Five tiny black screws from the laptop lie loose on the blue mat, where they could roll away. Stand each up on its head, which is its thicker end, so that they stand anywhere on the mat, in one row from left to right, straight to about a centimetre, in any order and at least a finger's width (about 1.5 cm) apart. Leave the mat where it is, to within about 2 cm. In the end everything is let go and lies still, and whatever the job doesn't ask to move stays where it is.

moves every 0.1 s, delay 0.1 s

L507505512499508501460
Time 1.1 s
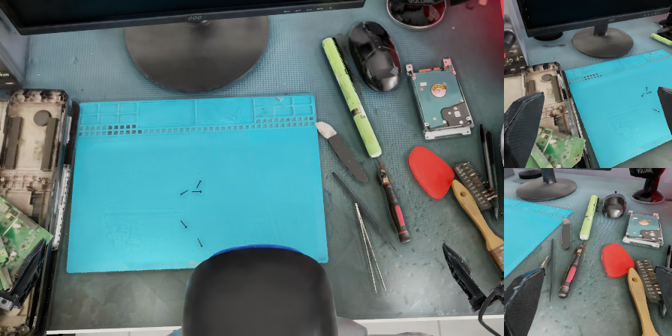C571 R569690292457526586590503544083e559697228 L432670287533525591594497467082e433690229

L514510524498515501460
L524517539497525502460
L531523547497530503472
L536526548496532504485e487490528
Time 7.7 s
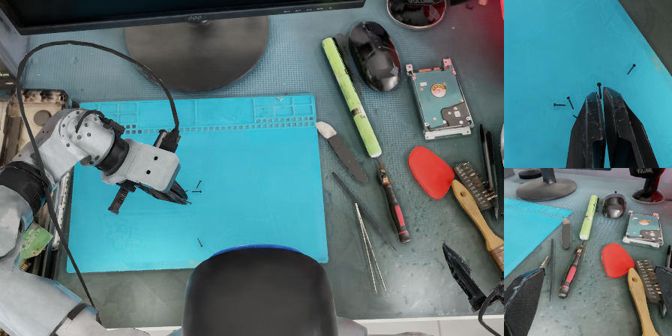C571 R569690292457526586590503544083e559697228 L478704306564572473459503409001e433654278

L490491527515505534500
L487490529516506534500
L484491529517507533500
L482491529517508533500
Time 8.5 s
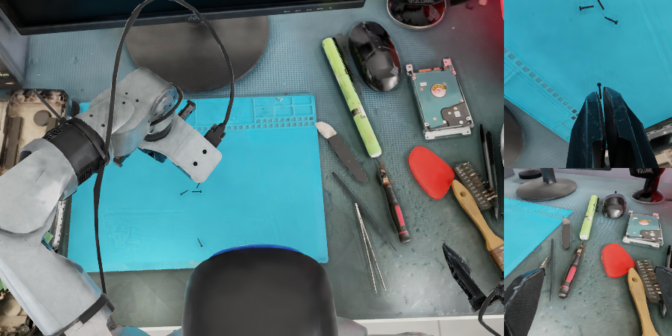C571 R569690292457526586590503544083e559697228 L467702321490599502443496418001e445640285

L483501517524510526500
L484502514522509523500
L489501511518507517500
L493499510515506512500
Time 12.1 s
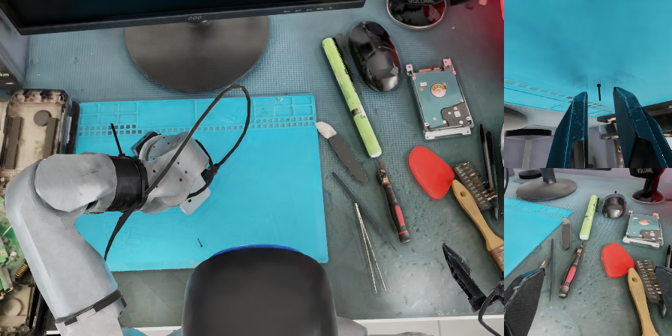C571 R569690292457526586590503544083e559697228 L458713326456582536433496426016e451645290

L505493507503502500500
L505488507503502500500
L505483507503502500500
L504475507504502499500
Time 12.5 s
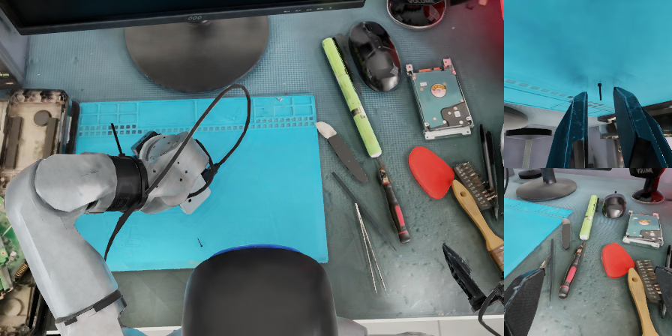C571 R569690292457526586590503544083e559697228 L458713326456582536432497426016e451644290

L505470506503502499500
L515464499499498495506
L527462492494495491506
L537466484486492482500
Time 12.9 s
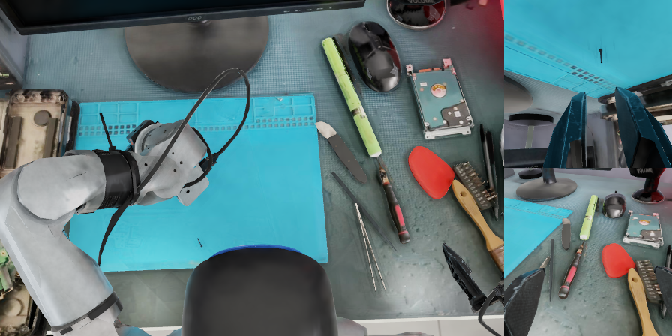C571 R569690292457526586590503544083e559697228 L460704326457583535433497426020e449640287

L541470481481491475500
L538476480479493470500
L534479482480495467500
L527484482481497466500
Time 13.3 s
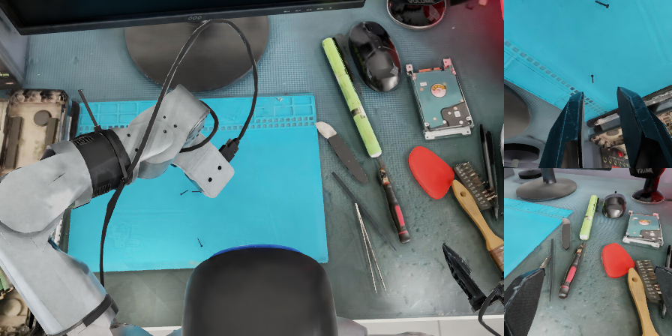C571 R569690292457526586590503544083e559697228 L469697318478597508442493419022e447637284

L525486481482498465500
L523489481484499464500
L522491482485499464500
L520494483486500463500
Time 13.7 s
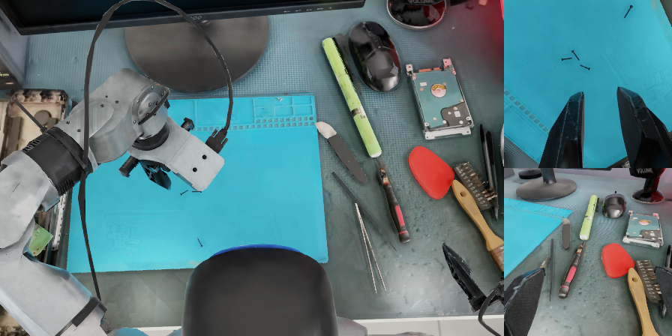C571 R569690292457526586590503544083e559697228 L474697309517597480446492416022e439643281

L519496483486500463500
L515502484487500463500
L512506485488501464500
L506509490491501470500
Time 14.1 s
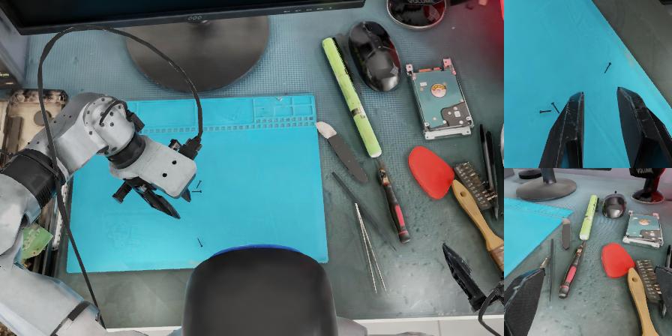C571 R569690292457526586590503544083e559697228 L478702300553575459446493416022e434654279

L502510495494502475500
L500505500498502483500
L499502503500501487500
L500496506502500492500
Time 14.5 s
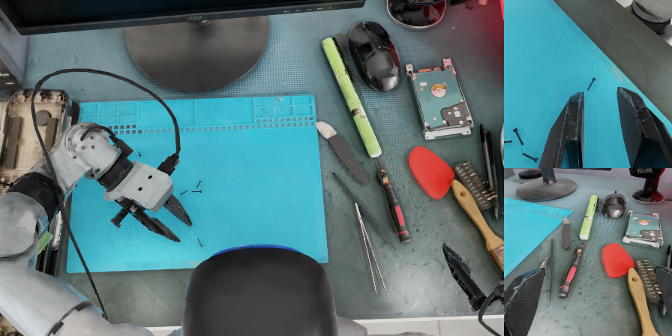C571 R569690292457526586590503544083e559697228 L477709294568553449443494418022e434665280

L501495506502500494500
L502493507503500496500
L502494505502500497500
L502494505502500498500
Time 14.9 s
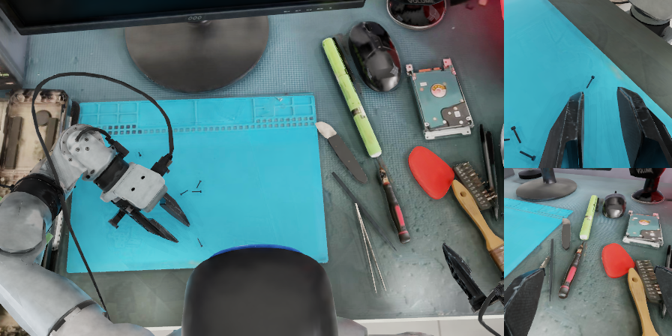C571 R569690292457526586590503544083e559697228 L477710294570549448443496418022e435666280

L503493506503500498500
L503493506503500498500
L503493506503500498500
L503493507503500498500
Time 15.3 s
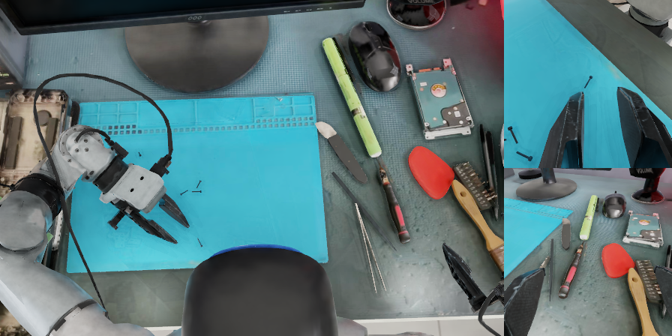C571 R569690292457526586590503544083e559697228 L476710294570548448443496418022e435666281

L503493507503500499500
L503493507503500499500
L503494506503500498500
L503494506503500498500
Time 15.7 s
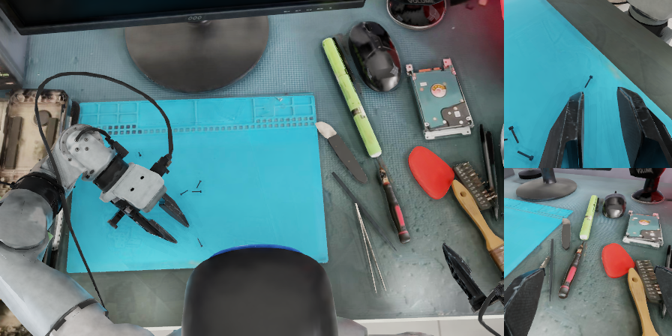C571 R569690292457526586590503544083e559697228 L476710294570549448442496418022e435666281

L503494506503499498500
L503493506503499498500
L503493506503500498500
L503494506503500499500
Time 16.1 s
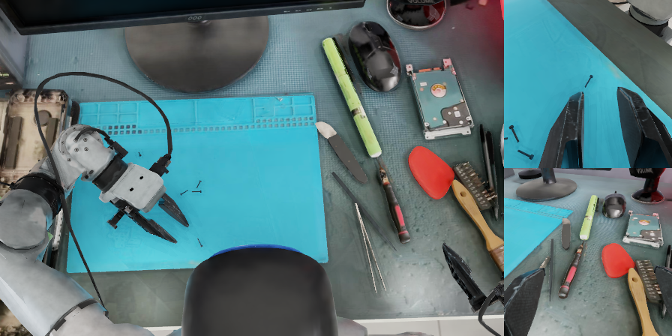C571 R569690292457526586590503544083e559697228 L476710294570549448443496418022e435666281

L503494506503500499500
L504493506503500498500
L503493506503500498500
L506495505503500498500
L510497504503500498500
L513501502503500499500
L514504499
L513505499
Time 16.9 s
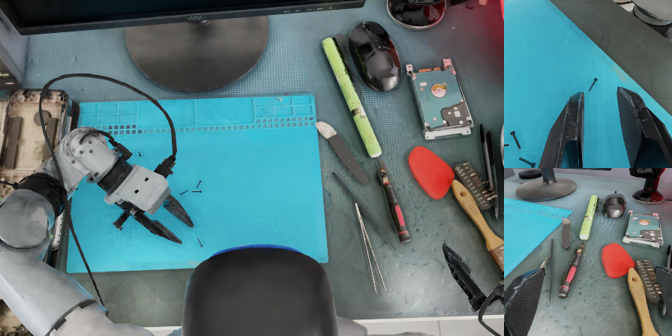C571 R569690292457526586590503544083e559697228 L478711294571549449443497418022e436666281

L512505500503501499500
L508504502
L506503503503501499500
L504501505503500499500
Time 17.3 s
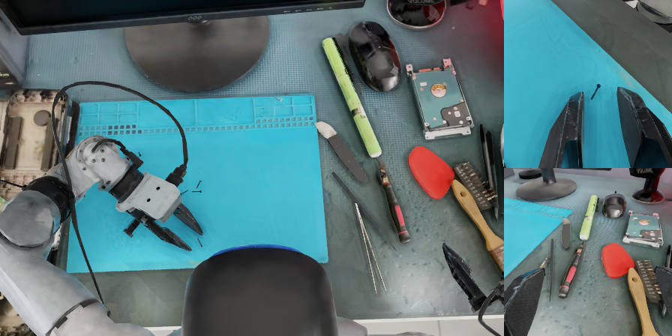C571 R569690292457526586590503544083e559697228 L481714292570549449443497418022e436667282

L503500506
L503499506502500499478
L503499506502499500478
L501499503500500500490
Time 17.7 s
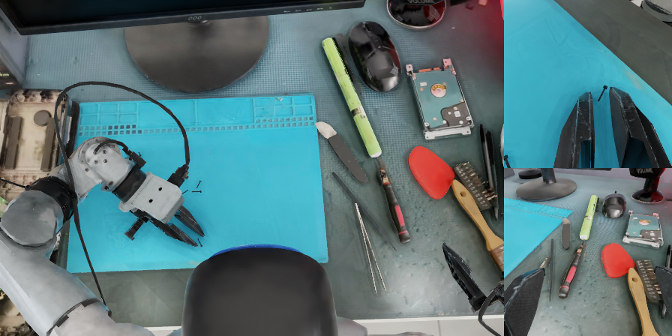C571 R569690292457526586590503544083e559697228 L482714293572549450443500418007e437668282

L500499502
L501498503
L500499502e503496504
L500493503
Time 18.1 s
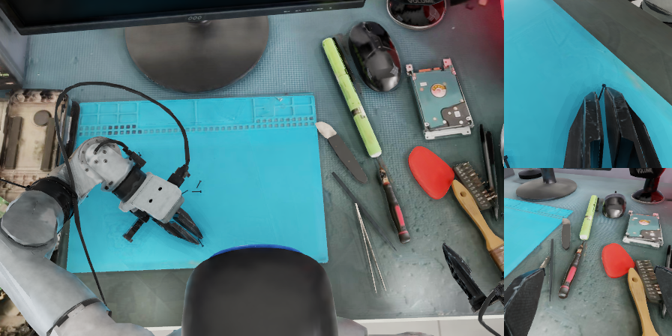C571 R569690292457526586590503544083e559697228 L482714293572548450443500418003e437667282

L500487502
L508476507504499506498
L517467513508498512498
L523464515512498521498
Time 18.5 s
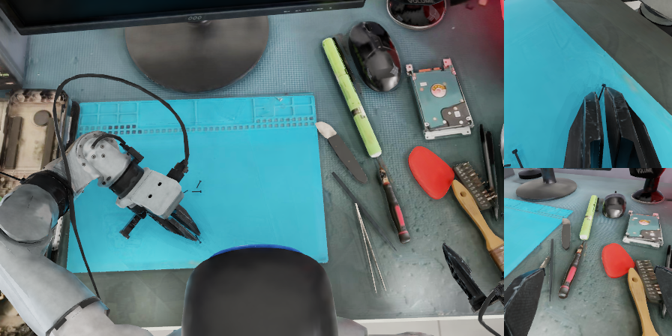C571 R569690292457526586590503544083e559697228 L482710295570553452444498417003e437661283

L524466514512497527498
L521474515514497531498
L516483515515497533498
L509490516517498534498e528467505
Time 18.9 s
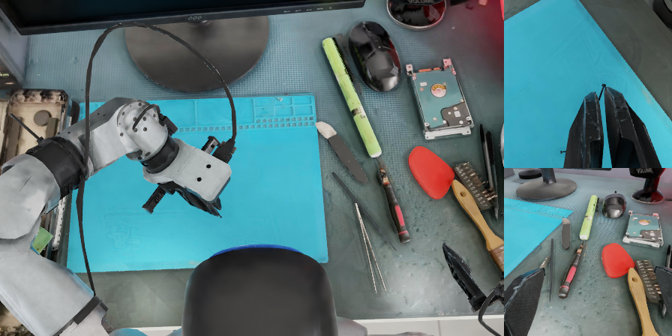C571 R569690292457526586590503544083e559697228 L490699300549580465446496416003e441643283

L505491517519498533498e532472505
L499491520522500532498
L495490522523502531498
L485494525524503530499
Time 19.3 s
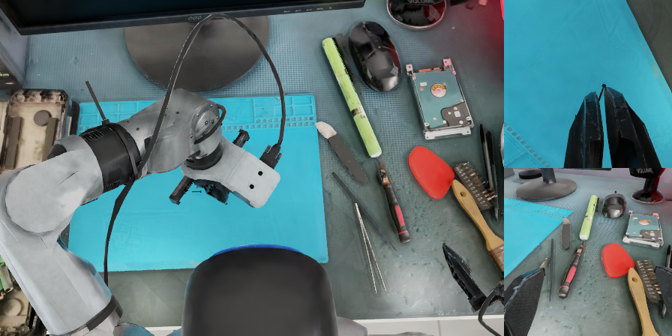C571 R569690292457526586590503544083e559697228 L491697304513598484448492415003e453632284

L477496527525505530499
L465500534526508529499
L458502539525510529499e512500503
L456506541523511525499e504508507
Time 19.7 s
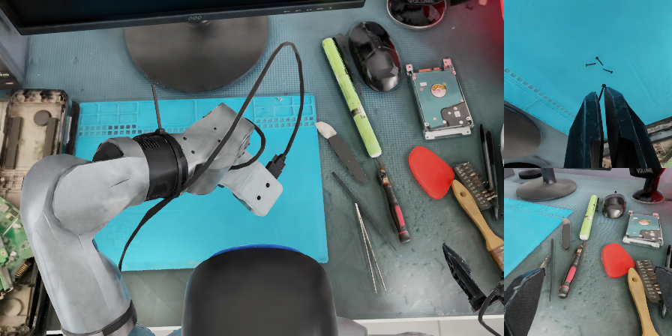C571 R569690292457526586590503544083e559697228 L482698313478597511443496418003e462628285

L459509540520512521499
L468509533516510515499
L476508527512508511499
L486504519509505507499
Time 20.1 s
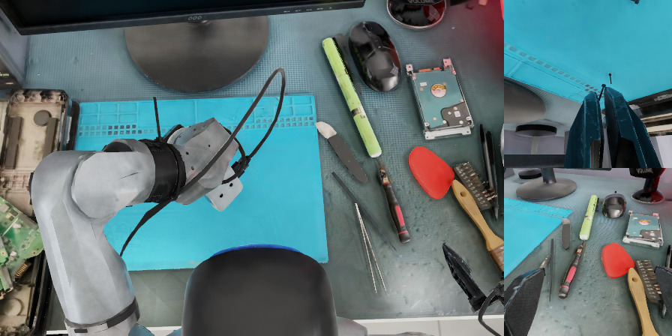C571 R569690292457526586590503544083e559697228 L469704323460586531435497424003e463632288

L492500515507504505499
L497495512506502503499e496505502
L500493509504502501499e495503501
L503491509504501500499
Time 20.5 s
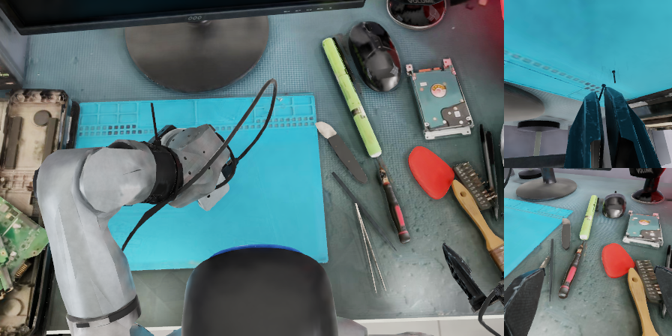C571 R569690292457526586590503544083e559697228 L465707326457583535433496426003e463635289

L506491508504502500499
L505492507504502500499
L504492508504502500499
L504492507504502500499
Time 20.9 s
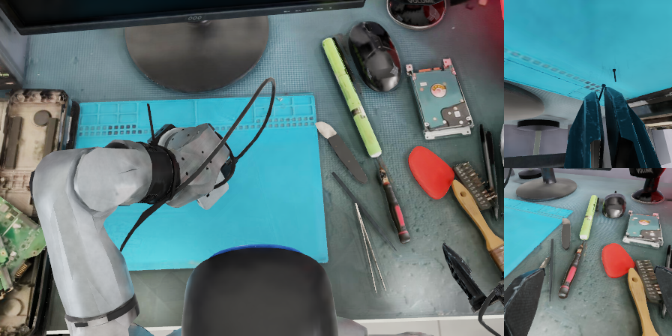C571 R569690292457526586590503544083e559697228 L465707326457583536433497426003e462636290

L504492506503501500499
L504492506503501500499
L504492507503501500499
L504492507504501500499
L504492507504501500499
L504492507504501500499
L505493506503502500499
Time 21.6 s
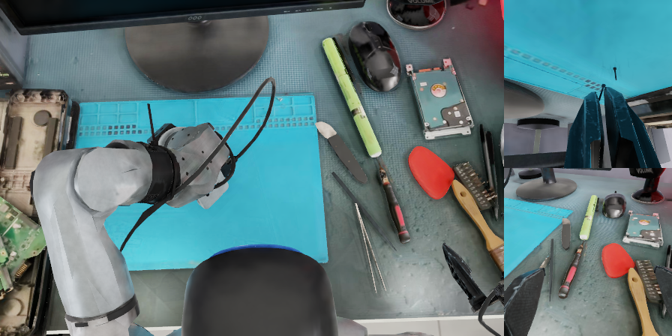C571 R569690292457526586590503544083e559697228 L465707326456582536433497426002e461636290

L505493506503502500499
L505493506503502500499
L504493506503502499499
L505496506510501493499
L505499506516501488499
L504503506520500485499
L505505505519501485499
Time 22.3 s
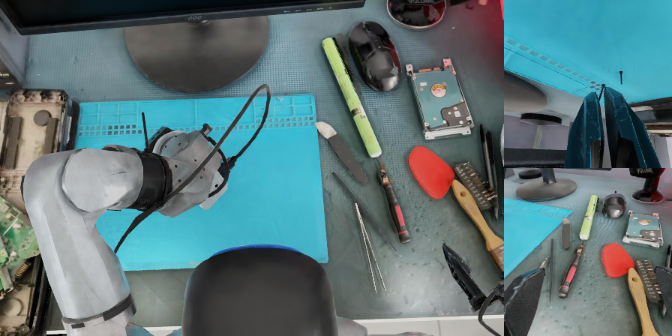C571 R569690292457526586590503544083e559697228 L465708327464582544433510427002e459637290

L504504505513501491499
L505503505508501496499
L505501506505501499499e499509503
L504501505503501499499
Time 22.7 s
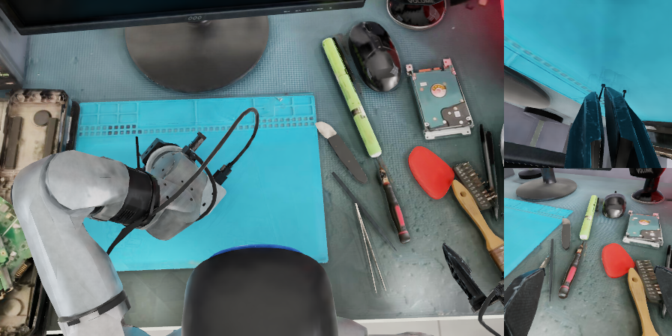C571 R569690292457526586590503544083e559697228 L466712327472580553435525428002e454642290

L504497506503502499499
L505496506503502499499
L504496505503501499516
L504496505503501499516
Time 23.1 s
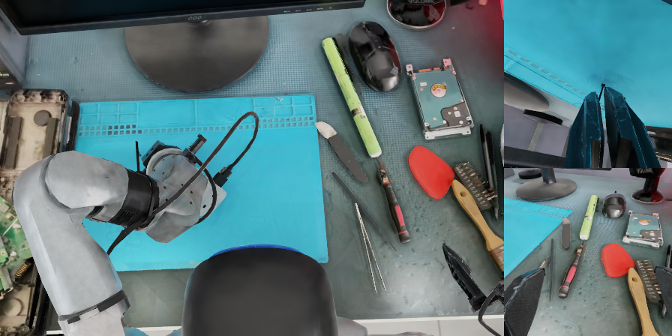C571 R569690292457526586590503544083e559697228 L466713327472579554435526429004e454644291

L504496505502501500511
L504495505
L504495505
L504495504
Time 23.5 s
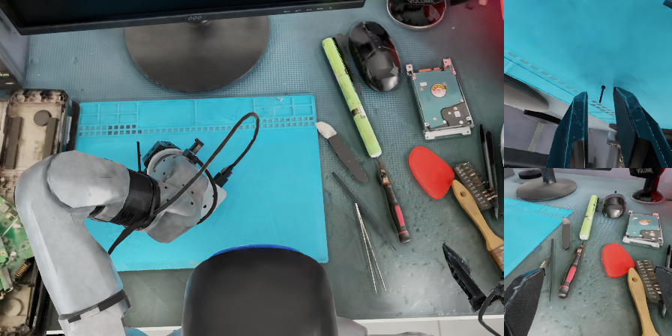C571 R569690292457526586590503544083e559697228 L466714327472579554435525429016e454644291

L504495504
L504490505
L503486505
L504477504
L504473502
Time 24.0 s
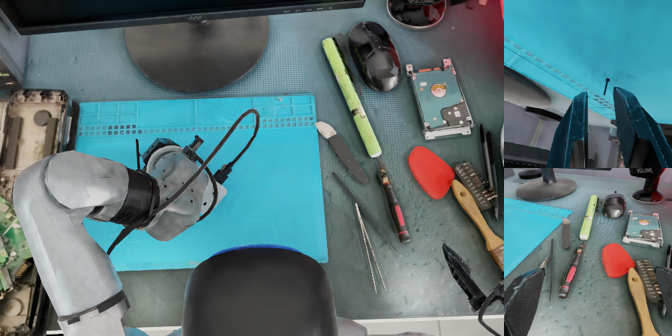C571 R569690292457526586590503544083e559697228 L466711328472579555435526429016e454642290

L509471506503508502506
L514472510504515505506
L523477518506525509500
L530482523507532511500
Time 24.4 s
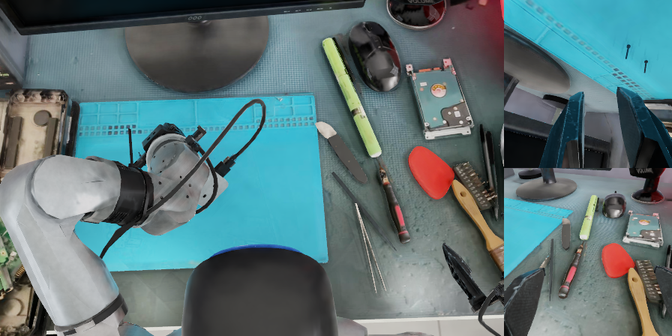C571 R569690292457526586590503544083e559697228 L469702330476576560427526437021e454636287

L531490526506536511500e503498500
L530494527506537511500e497503501
L527496524506538510500
L526495520505538511500
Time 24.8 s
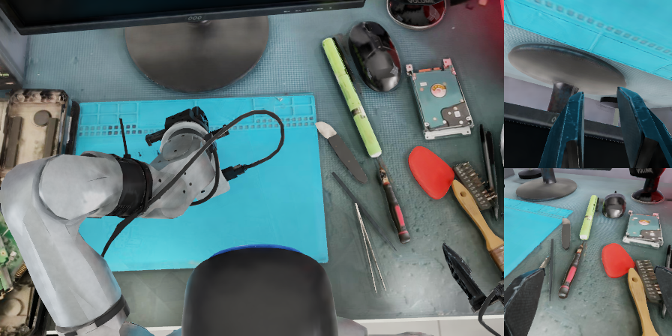C571 R569690292457526586590503544083e559697228 L479700337494571570406519473022e455634287

L521496513503538510500
L517496508502537510500e488502495
L510497498500537511500e481502492
L505495492499537512500
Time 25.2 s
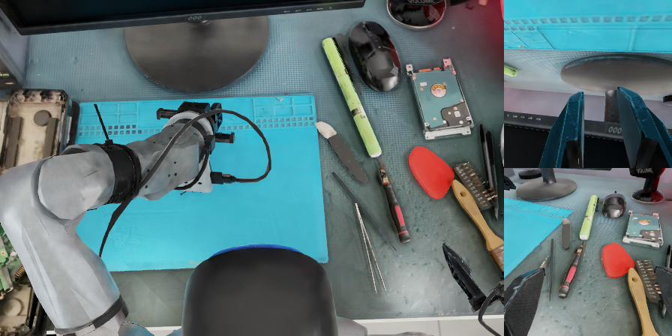C571 R569690292457526586590503544083e559697228 L485701340518571568402510516022e453634286

L501494479495537515500
L491496470491534516500
L482499462484529519500e490489484
L479500459481525521500e493491487
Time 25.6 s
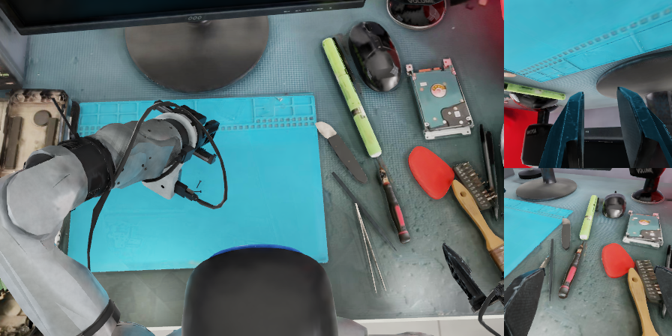C571 R569690292457526586590503544083e559697228 L484700332533580551417499555022e450631282

L480503461478522523500
L483507464478520523500
L485513471479515521500
L486515477482511518500e514508515
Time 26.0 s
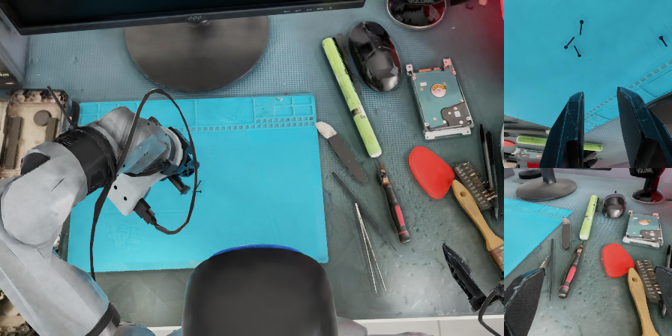C571 R569690292457526586590503544083e559697228 L477703317519596519435498576022e451629281

L489513485487508514500e508512514
L494507491491506511500
L498500498496505507500
L499500500498503505500
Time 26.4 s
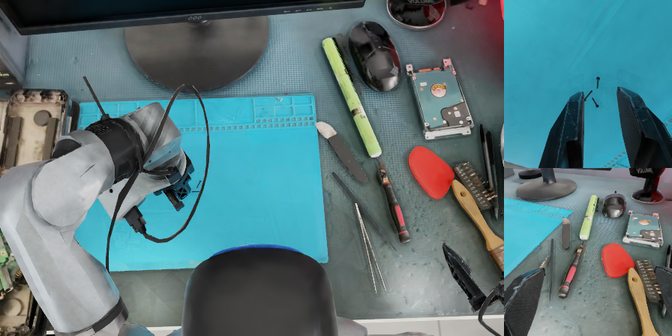C571 R569690292457526586590503544083e559697228 L474709310503600500443502582022e455632285

L500498503
L501497504e498503501
L501496505e496503500
L501496505
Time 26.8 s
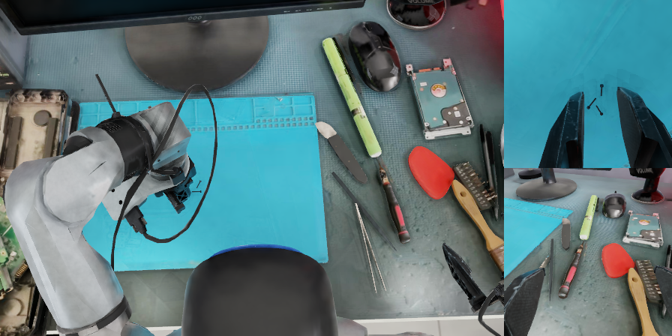C571 R569690292457526586590503544083e559697228 L473710309500600497444503583022e457632286

L502495506
L501496505
L501496505
L501497505
L501497505
L501496505
L502496505
L502496505
L502496505
L503498506
L504500507
L505504509
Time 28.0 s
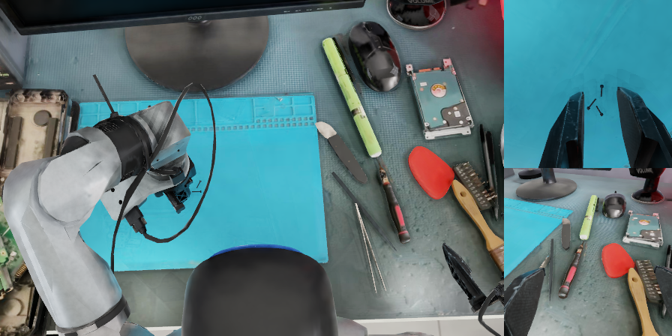C571 R569690292457526586590503544083e559697227 L473710309500600497444503583022e456634287

Re504492489 L506506510503500499500
Re504490486 L506507510503500499500
R498499500 L506506510504500499500
R498497502 L506506508503500499500
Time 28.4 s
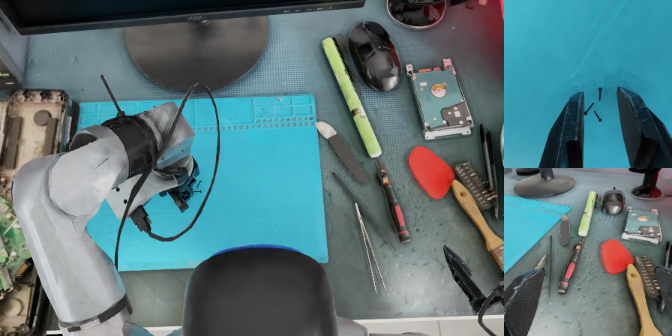C571 R570690292458528586590503543083e560695225 L474713311500600497445502583022e457636288

L505505507
Re503493492 L504503506
Re503492491 L503502506
L503502506503500499478
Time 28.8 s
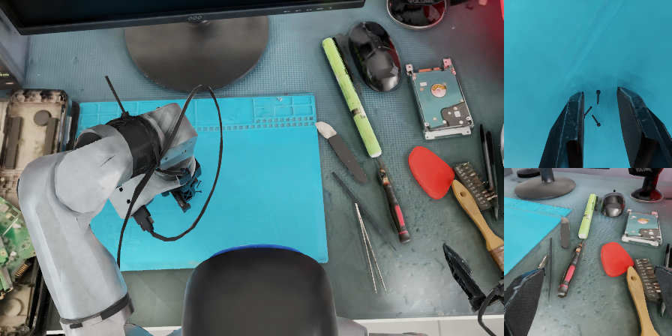C571 R570690292458527586590503543083e560694224 L474715311499600498445501583022e458637289

L503502505503500499478
L505502502501501499490
L505502500
L505502500e498504501
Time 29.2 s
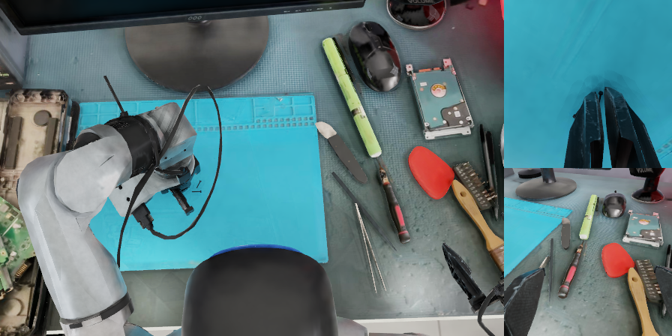C571 R569690292457527586590503544083e561693222 L474715313498600501444499583003e457637289

L504501501e497504501
L505495500
L505490500
L506489493500507498499
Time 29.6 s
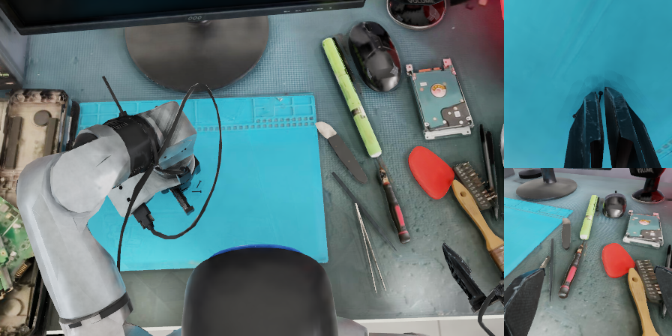C571 R569690292457527586590503544083e561693222 L474715313499600500444500583003e457638289

L505489490502513499499
L504494486501518500499
Re502495495 L504498486501521500499
Re502495494 L503502491501516500499
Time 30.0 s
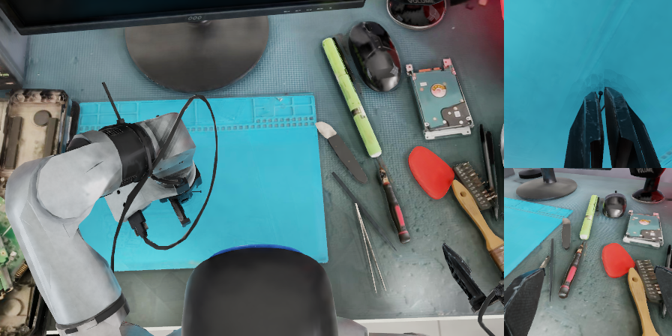C571 R570690292457527586590503544083e561693222 L475713308500600498456501590003e455636288

L503504496501511499499
L503503501501505499516
L503500502501503499516
L502498503502501500511
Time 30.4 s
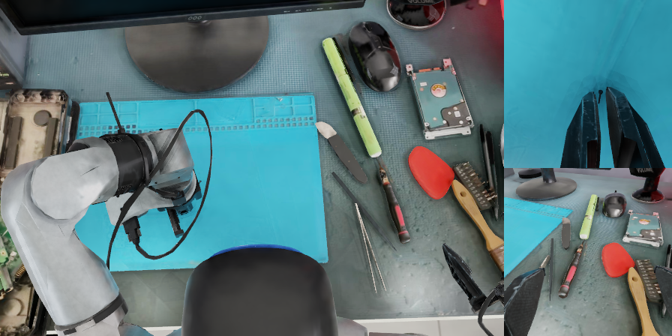C571 R570690292457527586590503544083e561692221 L475715305500600497466503594010e454636287

L501497505503501500500
L501498505503501500500
L501498505
L501497505
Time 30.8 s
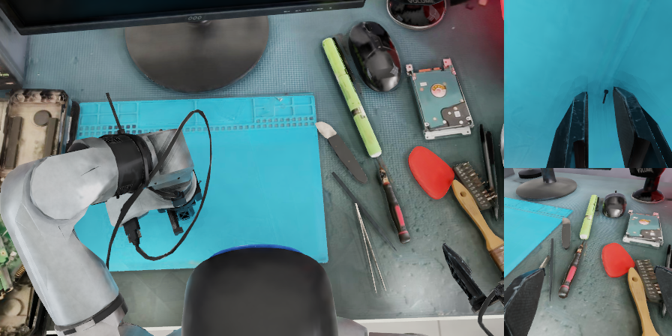C571 R570690292457527586590503544083e561692221 L475715305501600496467504594016e454636287

L501490505
L501483505
L501484504
L502491502
L502496502
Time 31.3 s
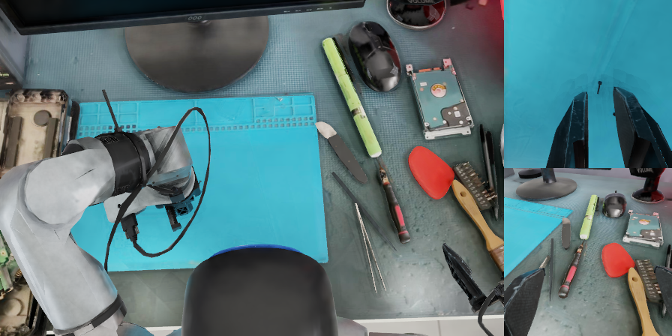C571 R570690292457527586590503544083e561692221 L475712305500600498466502594016e453634286

L502496503
L502496503
L503496504
L503496504
L503496504
L502496504
L502496504
L502497503
L502497503
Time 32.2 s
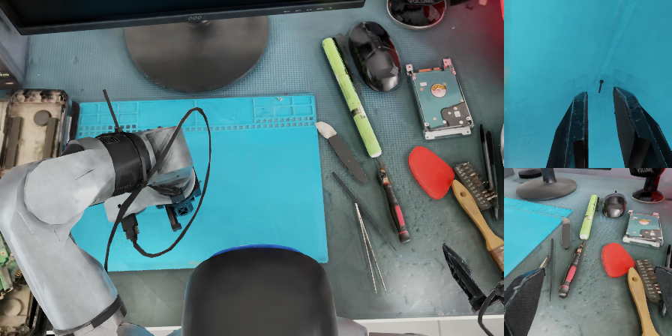C571 R570690292457527586590503544083e561692221 L475711305500600498467502594016e454634286

L501497503
L501497503
L501498503
L501498503
L501498503
L501497503
L501497503
L501498503
L501498502
L501498502
L501498502
L501498502
L501498502
L501499502
hold
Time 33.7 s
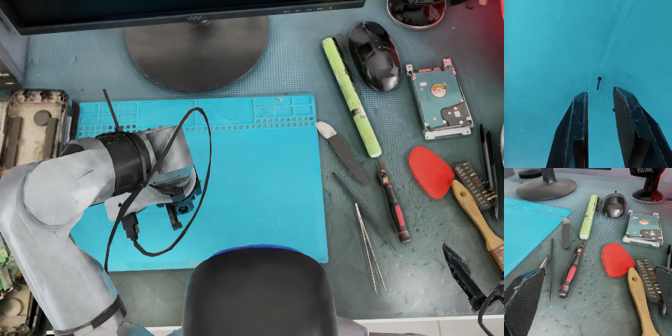C571 R570690292457527586590503544083e561692221 L475711306500600499467501594016e453633286

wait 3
L502493505502493496540
L503486510505487492540
L505476516508477486540
L506471518509471483533
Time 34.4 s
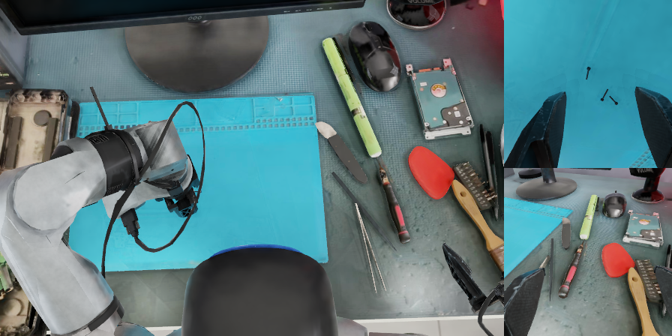C571 R570690292457527586590503544083e561692221 L476708309506600504459499591055e451633284

L505470520509468481521
L505472520508467480509
L503483520506467480500
L501492520505466480500
